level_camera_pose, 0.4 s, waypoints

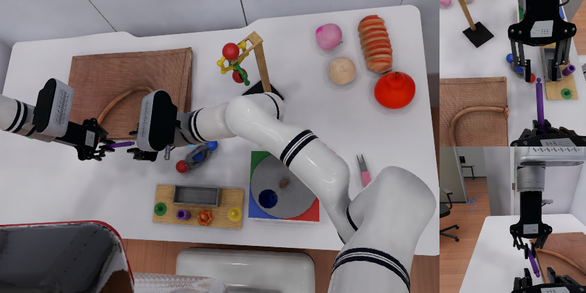R -328 643 198, -86 50 5, 5 -1 100, 30. L -408 673 203, 35 94 -2, -5 0 -100, 9. Camera 831, -21 94 26, 98 22 0
R418661299414550505505499600030 L398668301535594498495500400009

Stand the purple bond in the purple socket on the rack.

R413664299414550505506499600030 L398668301534594498495499400000
